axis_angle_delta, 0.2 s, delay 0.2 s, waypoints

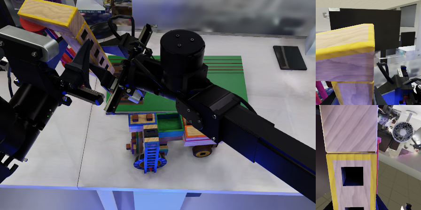R 354 127 332, 37 92 -10, -88 31 -36, 33. L 321 138 393, 94 -31 17, -31 -95 -1, 32. Camera -1 -2 701, 57 1 -82, 8 -100 4

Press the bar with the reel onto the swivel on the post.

right rotation: 0.09 -0.28 0.96 0.6; gripper: 5.0
left rotation: 0.64 0.12 0.76 0.4; gripper: 0.0
